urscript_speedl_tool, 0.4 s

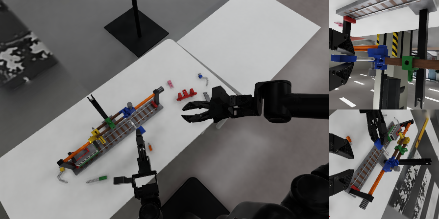R 86 785 316, -81 57 13, 16 1 99, 21. L -117 882 258, -20 2 98, -1 -100 2, 12. Camera 1053, 0 92 39, 100 0 0

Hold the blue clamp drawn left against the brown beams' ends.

speedl(in_tool([0.000, 0.000, 0.000, 0.00, 0.00, 0.00]), a=5) # right
rq_move(187) # right
speedl(in_tool([0.008, 0.001, 0.011, -0.01, 0.00, 0.00]), a=5) # left
rq_move(255) # left
